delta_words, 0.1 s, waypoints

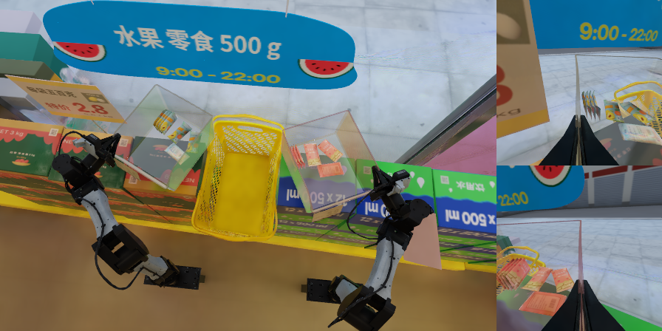R 404 981 347, -34 5 94, 94 8 34, 3. L -455 971 464, 55 4 83, 83 -7 -55, 3. Camera 1408, -1 94 35, 100 1 0

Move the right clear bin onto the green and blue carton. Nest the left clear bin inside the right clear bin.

R right 1 tipaway 1 close 3 L left 1 down 2 away 1 tipaway 0 close 3
